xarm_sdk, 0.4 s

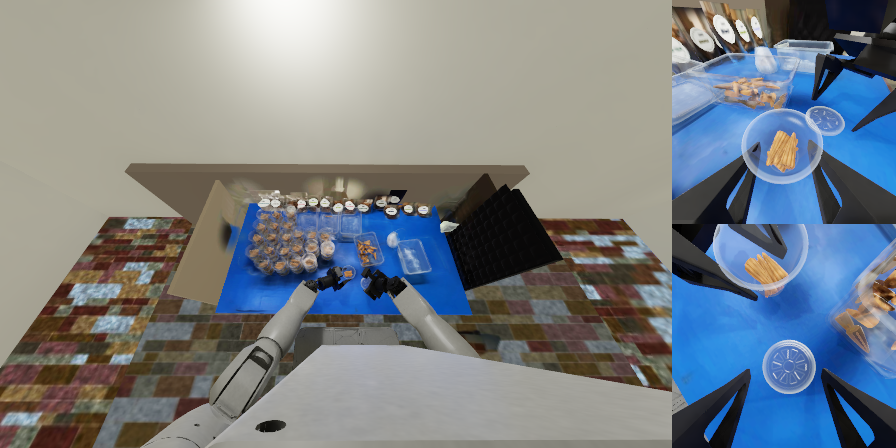R 376 -115 33, 27 39 -88, 82 -57 0, 83. L 420 -5 43, 40 -85 -34, -90 -43 0, 55. Base. Camera 160 58 1001, 50 0 -86, 0 -100 0
right.set_servo_cartesian([375.8, -114.8, 32.8, 180.0, -28.0, 55.3])
right.set_gripper_position(782)
left.set_servo_cartesian([420.2, -4.8, 42.7, 179.9, -70.0, -64.7])
left.set_gripper_position(523)
base.move(0.0, 0.0, 0.0)

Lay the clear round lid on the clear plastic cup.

right.set_servo_cartesian([377.3, -116.2, 29.9, 179.9, -28.1, 55.3])
right.set_gripper_position(797)
left.set_servo_cartesian([420.0, -4.8, 42.6, 179.9, -69.9, -64.8])
left.set_gripper_position(504)
